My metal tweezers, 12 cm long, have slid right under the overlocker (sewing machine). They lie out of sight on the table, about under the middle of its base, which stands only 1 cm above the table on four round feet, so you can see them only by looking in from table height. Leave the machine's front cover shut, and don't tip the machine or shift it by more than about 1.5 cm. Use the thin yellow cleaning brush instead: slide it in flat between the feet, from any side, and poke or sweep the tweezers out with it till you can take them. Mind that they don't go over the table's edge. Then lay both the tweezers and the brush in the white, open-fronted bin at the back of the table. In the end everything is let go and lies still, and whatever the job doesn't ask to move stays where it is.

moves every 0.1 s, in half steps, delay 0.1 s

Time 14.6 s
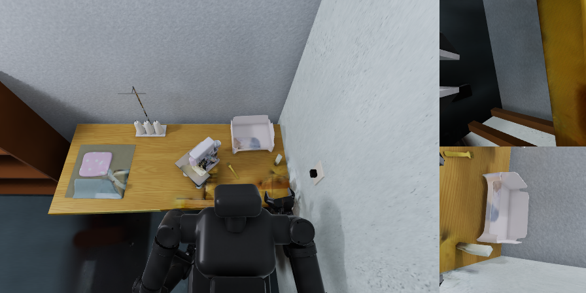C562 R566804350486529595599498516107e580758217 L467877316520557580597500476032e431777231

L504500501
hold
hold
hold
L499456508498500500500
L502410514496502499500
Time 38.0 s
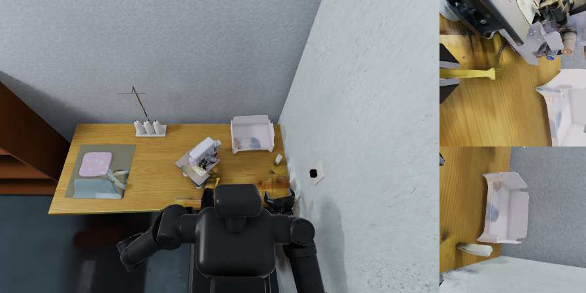C562 R566804350486529595599498516107e580758217 L486833352521557580597500474012e404781264

hold
L509498509500502500490
L518496516
L523492521500504498490
L523494521
L521494523500504500490
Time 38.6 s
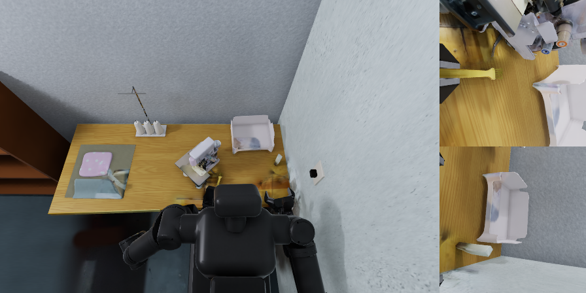C562 R566804350486529595599498516107e580758217 L489832355523557579596500473012e406784266

L523494521
L523494523500504500490
L520496519
L518494518500504500490
L522496519
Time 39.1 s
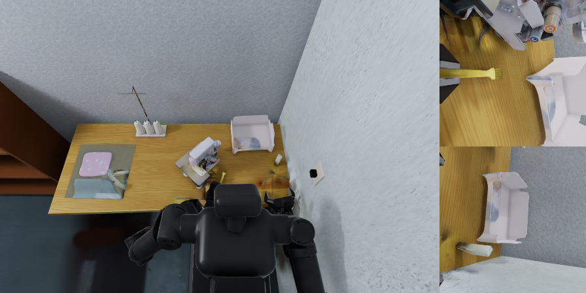C562 R566804350486529595599498516107e580758217 L494831360525557578595501470012e410788270

L523494521500504498490
L523494521498504498490
L521496521498504500490
L521494525500504500490
L521494523
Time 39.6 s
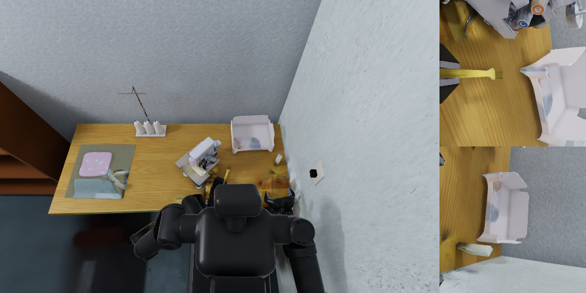C562 R566804350486529595599498516107e580758217 L499830365527557577594500467012e414792275

L520494519500504500490
L520496519
L521496521500504500490e525514513
L523496521
L519494525
